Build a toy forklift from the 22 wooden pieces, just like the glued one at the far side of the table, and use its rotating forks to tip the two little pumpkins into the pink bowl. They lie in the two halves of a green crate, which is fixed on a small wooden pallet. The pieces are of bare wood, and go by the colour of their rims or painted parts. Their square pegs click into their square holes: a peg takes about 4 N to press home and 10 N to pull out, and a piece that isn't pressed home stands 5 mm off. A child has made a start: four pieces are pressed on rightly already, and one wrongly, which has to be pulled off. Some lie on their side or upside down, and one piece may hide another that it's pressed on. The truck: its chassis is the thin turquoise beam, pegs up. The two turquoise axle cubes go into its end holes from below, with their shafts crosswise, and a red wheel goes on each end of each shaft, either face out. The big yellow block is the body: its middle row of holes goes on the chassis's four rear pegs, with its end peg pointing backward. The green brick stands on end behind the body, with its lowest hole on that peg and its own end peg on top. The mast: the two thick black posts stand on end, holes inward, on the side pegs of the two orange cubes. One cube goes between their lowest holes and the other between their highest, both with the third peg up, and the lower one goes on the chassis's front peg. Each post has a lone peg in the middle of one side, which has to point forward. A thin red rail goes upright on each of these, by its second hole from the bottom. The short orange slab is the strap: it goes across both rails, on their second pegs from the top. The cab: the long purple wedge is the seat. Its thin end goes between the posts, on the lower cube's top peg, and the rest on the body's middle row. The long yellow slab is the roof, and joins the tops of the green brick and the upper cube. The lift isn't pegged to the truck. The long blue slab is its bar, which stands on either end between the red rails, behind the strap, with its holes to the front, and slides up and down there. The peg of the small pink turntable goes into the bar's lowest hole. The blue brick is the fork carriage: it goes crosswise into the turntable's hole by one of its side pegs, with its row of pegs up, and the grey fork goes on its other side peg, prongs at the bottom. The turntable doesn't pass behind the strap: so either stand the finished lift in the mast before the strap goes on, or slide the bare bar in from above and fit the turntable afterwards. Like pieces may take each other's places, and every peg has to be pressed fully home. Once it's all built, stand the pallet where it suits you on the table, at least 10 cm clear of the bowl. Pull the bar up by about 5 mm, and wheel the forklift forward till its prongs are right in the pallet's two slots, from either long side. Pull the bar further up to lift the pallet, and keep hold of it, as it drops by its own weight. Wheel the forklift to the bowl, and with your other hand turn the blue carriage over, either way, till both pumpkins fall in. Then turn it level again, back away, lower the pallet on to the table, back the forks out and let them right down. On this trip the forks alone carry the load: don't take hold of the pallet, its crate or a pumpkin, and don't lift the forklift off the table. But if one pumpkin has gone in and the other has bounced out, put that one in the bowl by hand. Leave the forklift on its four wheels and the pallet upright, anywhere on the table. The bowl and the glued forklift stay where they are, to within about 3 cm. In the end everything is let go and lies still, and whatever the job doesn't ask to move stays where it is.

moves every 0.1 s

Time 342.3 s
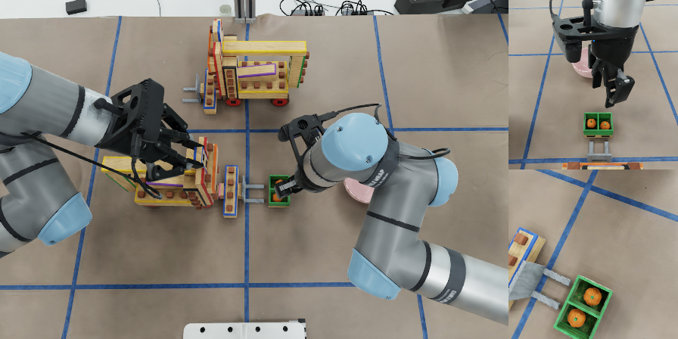C570 R528678304488599511591507541064 L478640307566575501499502400032

R549475483524427516500
R545478484523434515500
R533482488517450511500
R523486491512465508500
R514490495508479505500
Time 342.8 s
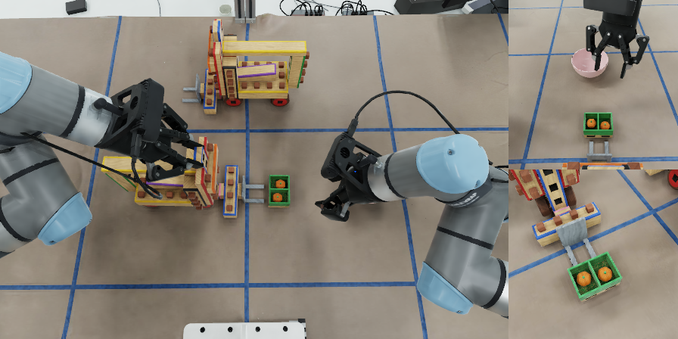C570 R541672300463592515542502591064 L478640307566575501499502400032

R507493498504488503500
R504495499502494502500
R501496500501497501500
R500497501
R500497501
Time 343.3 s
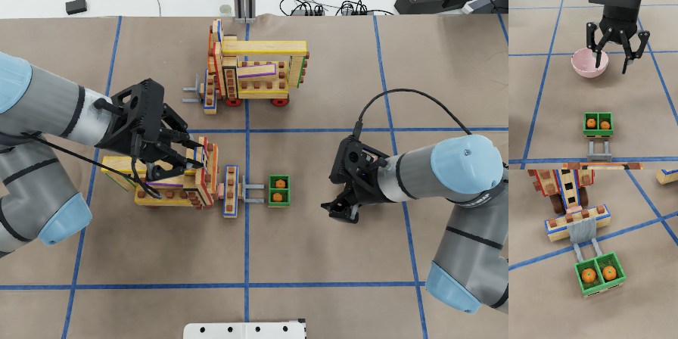C570 R543671299461591514535500594064 L478640307566575501499502400032

R500497501
R500498501
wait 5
L500499500
L500497500
L500496500
L500496500
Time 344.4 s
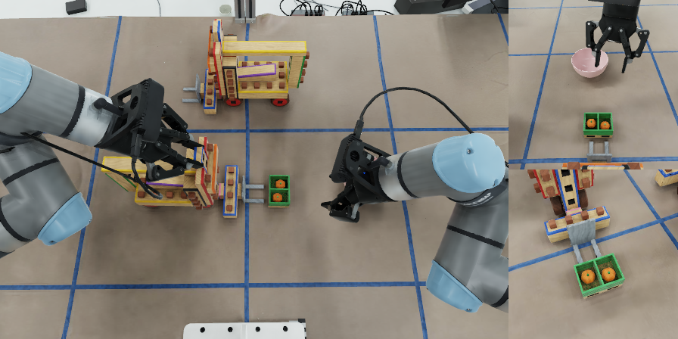C570 R543671299460591515535500594064 L478640307566575501499502400032

L500496500
L501497501
L503497501
L507498500
L510499500
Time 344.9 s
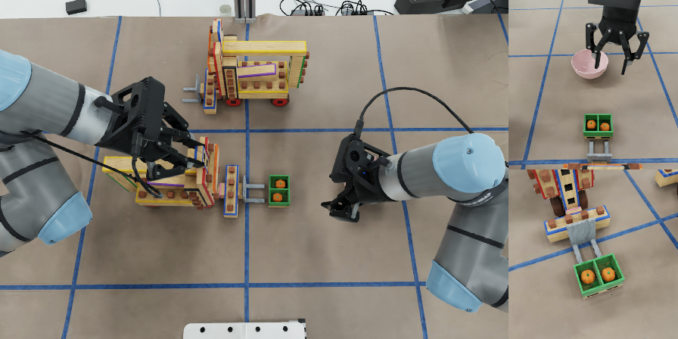C570 R543671299460591515535500594064 L478639307566575501499502400032

L514499500
L517501499
L519502500
L520502500
L521502500
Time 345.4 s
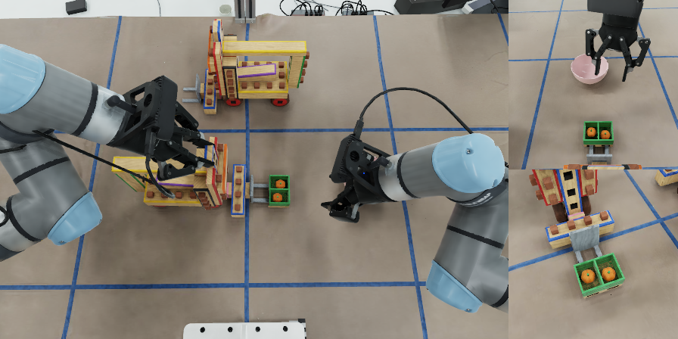C570 R543671299460591515535500594064 L484638307566575501499502400032

L521502500
L521502499
L521502499
L519502499
L516503499
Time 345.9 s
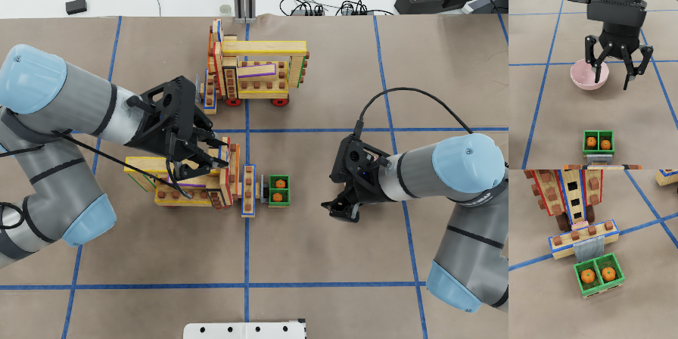C570 R543671299460591515535500594064 L490638307566575501499502400032

L512503500
L508503500
L505503500
L503502500
L502502500
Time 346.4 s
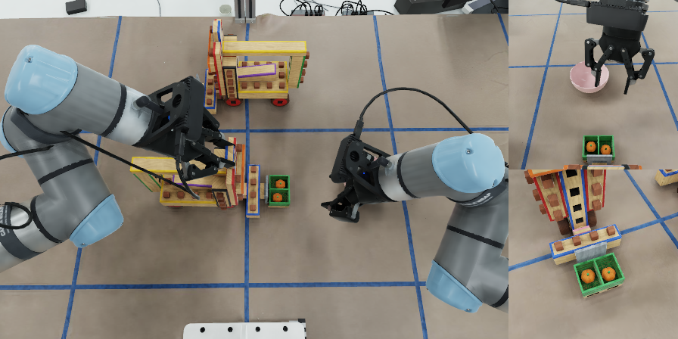C570 R543671299460591515535500594064 L492638306566575501499502400032

L501502500
hold
hold
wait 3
R501499499502499500500 L499499500
R502499498504499500500 L499498500
